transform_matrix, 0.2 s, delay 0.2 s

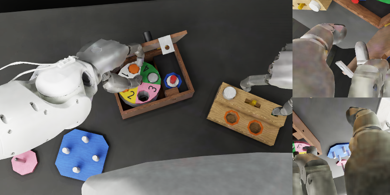R 363 -235 210, -11 13 -99, -77 -64 0, 61, tips -55 -63 199, -54 -134 198, -22 -77 97, -3 -81 91, 17 -86 82. L 464 26 177, -6 -50 -86, 99 -12 1, 20, tips -41 87 192, -40 114 193, -17 81 98, 1 83 91, 21 85 83. Camera 196 38 899, 27 -3 -96, -10 -99 0
right matrix: 0.634 -0.766 -0.106 0.363 -0.755 -0.642 0.129 -0.235 -0.167 -0.002 -0.986 0.210; gripper: 0.061; thumb: -0.055 -0.063 0.199; index: -0.054 -0.134 0.198; middle: -0.022 -0.077 0.097; ring: -0.003 -0.081 0.091; little: 0.017 -0.086 0.082
left matrix: 0.108 0.993 -0.057 0.464 0.856 -0.122 -0.502 0.026 -0.505 0.005 -0.863 0.177; gripper: 0.020; thumb: -0.041 0.087 0.192; index: -0.040 0.114 0.193; middle: -0.017 0.081 0.098; ring: 0.001 0.083 0.091; little: 0.021 0.085 0.083

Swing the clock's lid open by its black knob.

right matrix: 0.634 -0.766 -0.106 0.363 -0.755 -0.643 0.129 -0.235 -0.167 -0.002 -0.986 0.210; gripper: 0.060; index: -0.054 -0.135 0.198
left matrix: 0.102 0.993 -0.059 0.498 0.859 -0.118 -0.499 0.035 -0.502 0.001 -0.865 0.181; thumb: -0.042 0.086 0.193
